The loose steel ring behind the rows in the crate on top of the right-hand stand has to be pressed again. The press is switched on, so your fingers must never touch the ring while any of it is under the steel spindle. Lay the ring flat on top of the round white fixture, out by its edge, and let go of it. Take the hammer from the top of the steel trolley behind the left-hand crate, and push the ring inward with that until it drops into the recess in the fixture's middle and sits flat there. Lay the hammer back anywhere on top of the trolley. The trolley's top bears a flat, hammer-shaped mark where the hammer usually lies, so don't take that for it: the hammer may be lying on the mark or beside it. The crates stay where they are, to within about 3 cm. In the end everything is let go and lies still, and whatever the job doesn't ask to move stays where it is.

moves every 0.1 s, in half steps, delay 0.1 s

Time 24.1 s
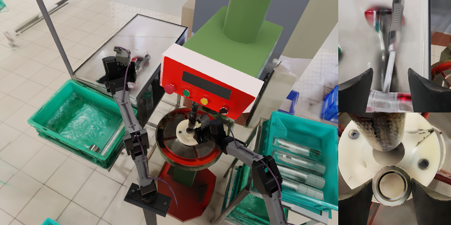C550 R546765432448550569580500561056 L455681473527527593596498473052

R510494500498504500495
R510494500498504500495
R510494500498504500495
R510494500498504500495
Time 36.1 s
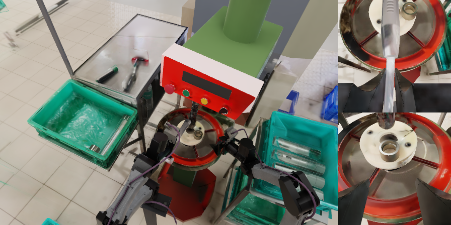C550 R567747410439519577579501562068 L510729393548545576584502446012

L542510487515514486490
L543512491515514486490
L546512494513512485490
L544510497513512485490
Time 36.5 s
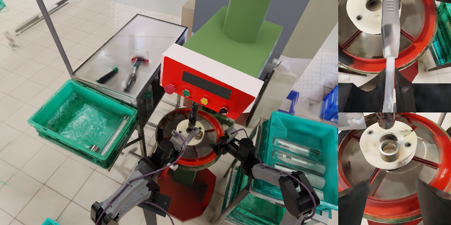C550 R567747410439519577579501562068 L520742390557545569576504435012

L548508504511510485490
L552508513511510485490
L540492514509506486490
L539496520508506488490
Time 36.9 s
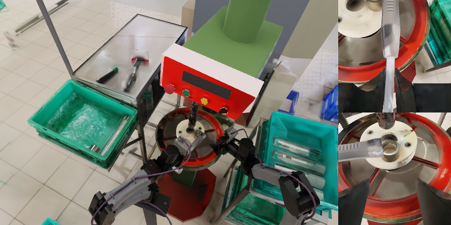C550 R567747410439519577579501562068 L526751391561545566572504431012

L547492529511506485490
L542480524511506483490
L537486521508506488490
L540482522510508488490
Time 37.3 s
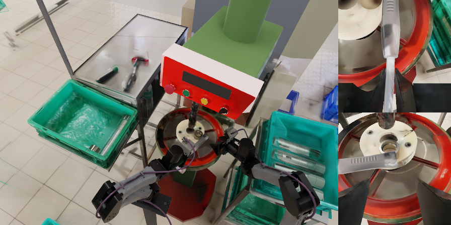C550 R567747410439519577579501562068 L531759394561546565572504430012

L545470527511508483490
L539468520511508485490
L533470519510506488490
L531464520512506487490
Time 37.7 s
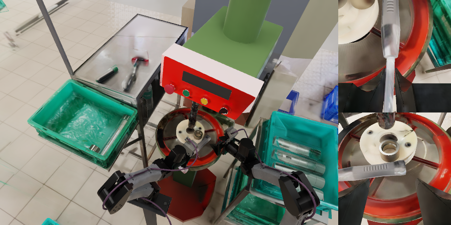C550 R567747410439519577579501562068 L535763397562546563570503429012

L531460520511506485490
L529458518511506485490
L529458518511506485490
L524454517511504485490
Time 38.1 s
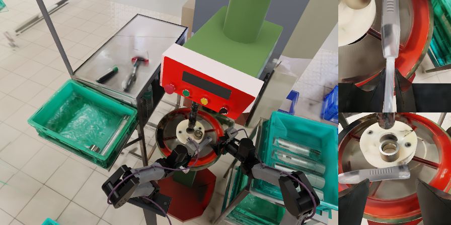C550 R567747410439519577579501562068 L537765398563546563569503428012

L524452517511504485490
L524450517513504485490
L524448517513504483490
L522450518513504485490
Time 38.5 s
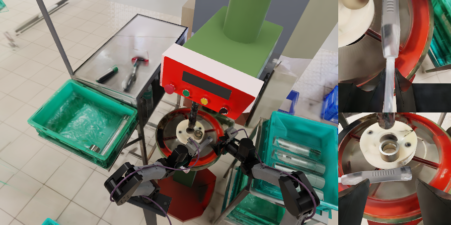C550 R567747410439519577579501562068 L538766398563546562569503428012

L522450516511504485490
L520448516511502485490
L520446516511502485490
L520444516513502485490
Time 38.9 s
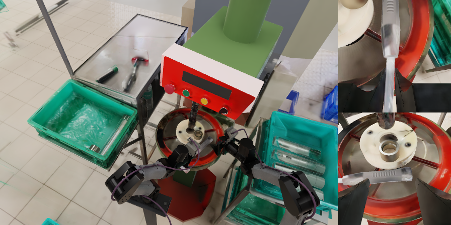C550 R567747410439519577579501562068 L538767398563546562569503427012

L520444516513502483490
L520444516513502483490
L520444516513502485490
L519444514511502485490
L520444516511502485490
L520444516511502485490
L520444516511502485490
L520444516511502485490
L520444516511502485490
L520444516511502485490
L519444514511502485490
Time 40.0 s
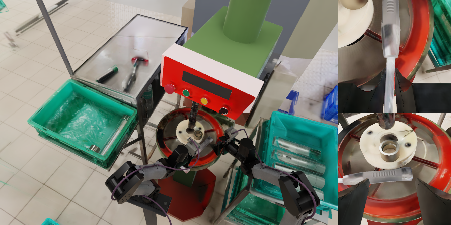C550 R567747410439519577579501562069 L538767399563546562569503427012

L519446514511502485490
L519450514512502487490
L517454513510502488490
L515458513510502490490
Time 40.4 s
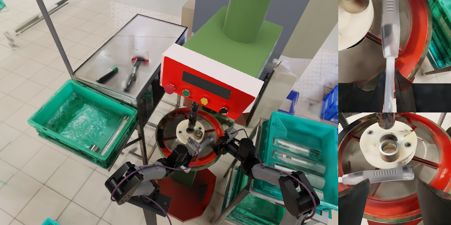C550 R567747410439519577579501562069 L539765399565544562568502427012

L515458513508502490490
L515458513508500490490
L515460511508500490490
L515460511508500490490
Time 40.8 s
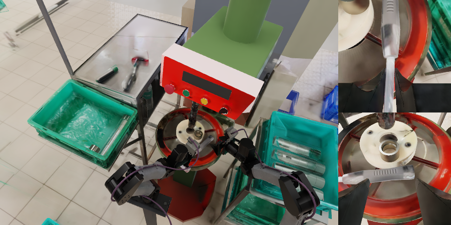C550 R567747410439519577579501562069 L539765399565544562568502427012

L515460511508500490490
L515460511508500490490
L515460511508500490490
L515462511508500492490
L510474508505500495490
L505488503
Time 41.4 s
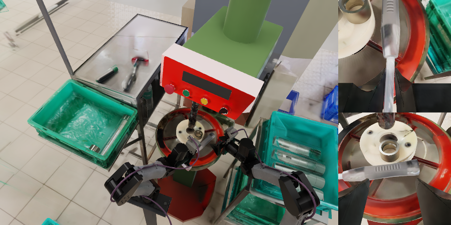C550 R567747410439519577579501562069 L540760401567539564568502427012

hold
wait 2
L492504508500504500490
L481508518498506502490
L473512526498508502490
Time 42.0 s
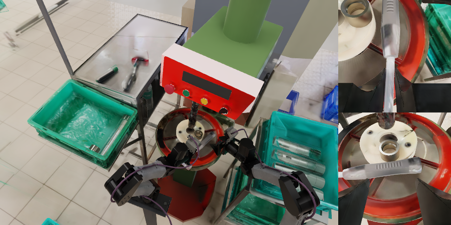C550 R567747410439519577579501562069 L539760402566539564569502427012

L476514524498510502490
L480516521497512503490
L483518518497512505490
L490516508497510505490
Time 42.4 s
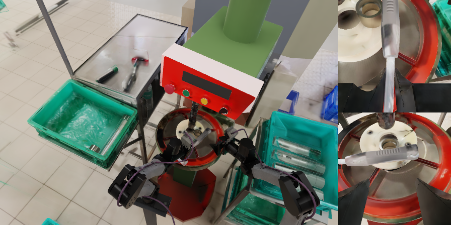C550 R567747410439519577579501562069 L534760408567538564568502427012

L490516508497510503490
L488516509497508503490
L486516511497506503490
L491516506497506503490
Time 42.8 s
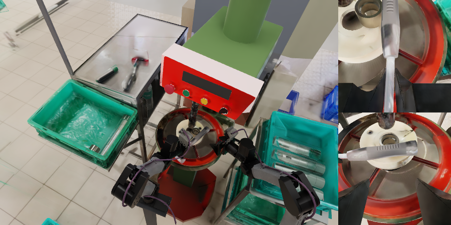C550 R567747410439519577579501562069 L532760410568538563567502426012

L493516506497506503490
L493514506497506503490
L490514508495504503490
L493514504497504503490
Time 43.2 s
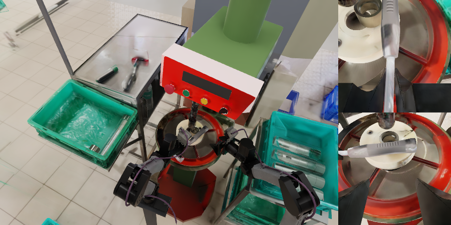C550 R567747410439519577579501562069 L530760412568538562567502425012

L495514503496504501490
L494516501494504501490
L496516501494504501490
L498516498495504503490
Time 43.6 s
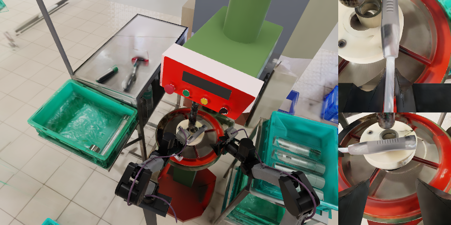C550 R567747410439519577579501562069 L529760413568538562567502426012

L499516496495504503490
L499516496494504501490
L499516496494504501490
L499516496494504501490
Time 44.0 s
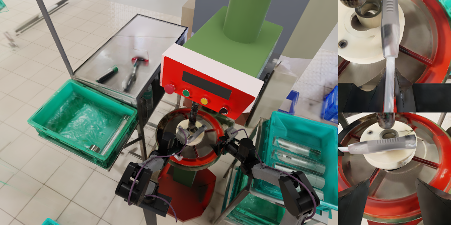C550 R567747410439519577579501562069 L529760413568538562566502425012

L499516496494504501490
L499516496495502503490
L499516496495502503490
L499516496495502503490
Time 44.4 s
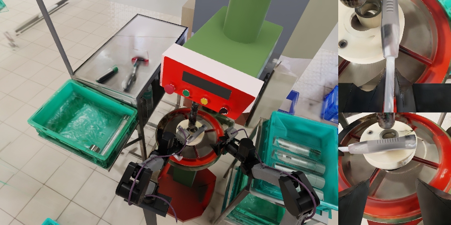C550 R567747410439519577579501562069 L529760414569538562566502425012

L499516496495502503490
L499516496
L501516496
L499516496
L499516494
L495518497
L492520500
L488522501
L486524503494498501490
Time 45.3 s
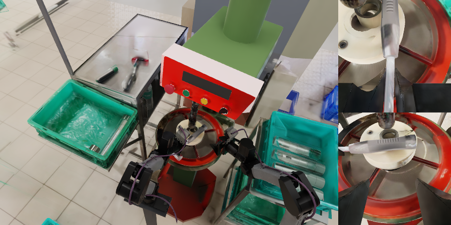C550 R567747410439519577579501562069 L529760414569539562566502425012

L486524501
L486524501
L487522499
L489520496496502501490
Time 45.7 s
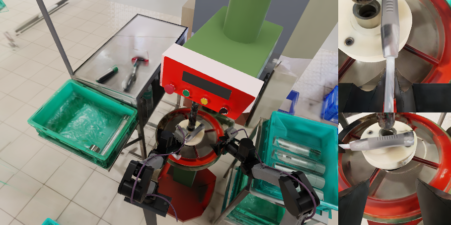C550 R567747410439519577579501562069 L526762416566539564569502427012

L496518493
L498518490
L497520488494504501490
L497520488494504501490
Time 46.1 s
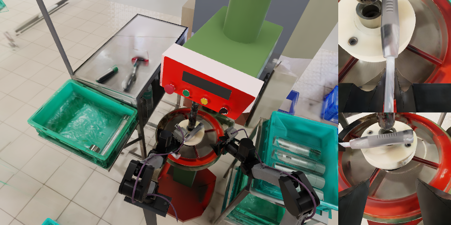C550 R567747410439519577579501562069 L526761417567539564568503427012

L497520488494504501490
L497520488494502501490
L499520488494502501490
L497520488494502501490
L497520488494502501490
L497520488494502501490
L497520488494502501490
L497520488494502501490
L499520488494502501490
L507506474494502501490
L516492460494502501490
L507474449
L502450453501496496490
L476428454505490495490
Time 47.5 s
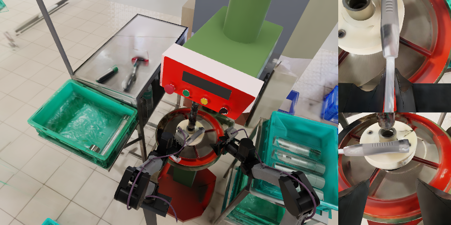C550 R567747410439519577579501562069 L526760409567543560567501425012

L457414454505488495490
L448394456508486492490
L445374463514486491490
L448364468516484490490
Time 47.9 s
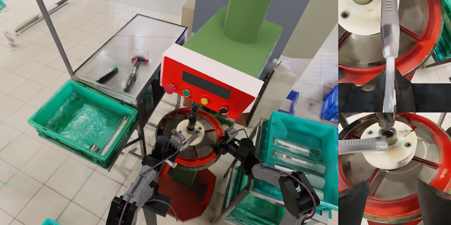C550 R567747410439519577579501562069 L517750398562546564572499431012

L450366470514484491490
L453364484513480493490
L454366494509476494490
L455366508509470496490
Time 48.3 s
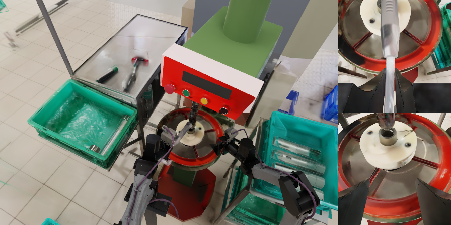C550 R567747410439519577579501562069 L507729394554540574581500441012

L455370518507464496490
L446378526503460497490
L435384530501452496490
L426388535502450498490
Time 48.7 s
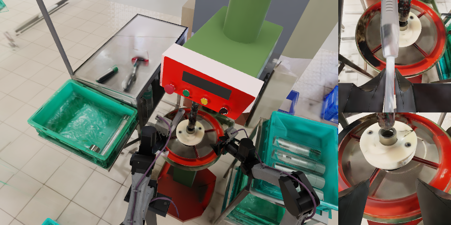C550 R567747410439519577579501562069 L499708396540537584590501456012

L424390535503452497490
L420394538505454497490
L419396540505456497490
L421406552505464497490
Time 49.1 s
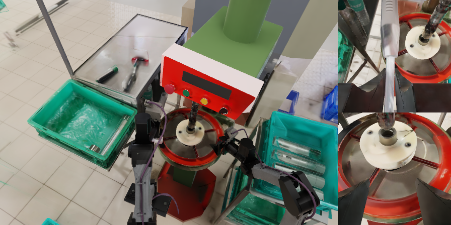C550 R567747410439519577579501562069 L486689401518535592598501480012

L426414563505472497490
L442434570503484497490
L458452569503494497490
L468460562
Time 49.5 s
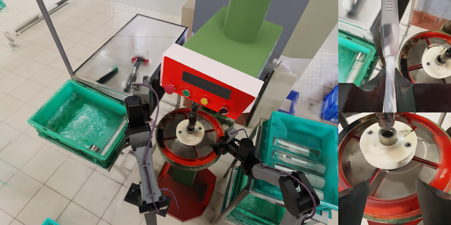C550 R567747410439519577579501562069 L474678413504534594600500495012

L470464568506504499490
L474456569510506500490
L478458568511508502490
L479466572508510500490
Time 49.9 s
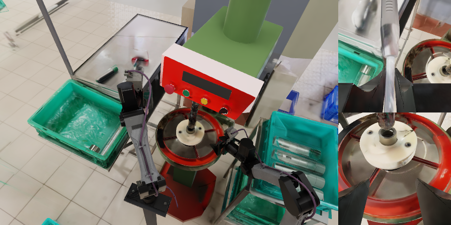C550 R567747410439519577579501562069 L468674426505533594600499495012

L477470575508510500490
L476472577510512500490
L478474576510512500490
L482478576508514500490
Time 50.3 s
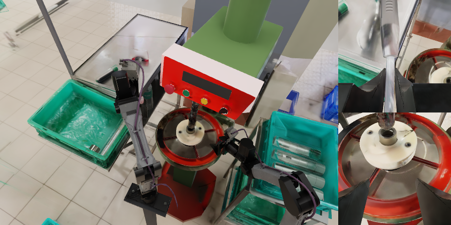C550 R567747410439519577579501562069 L463672438508531595600499492012

L484480575509514502490
L486486577509516502490
L484490577511516502490
L486494577511516502490
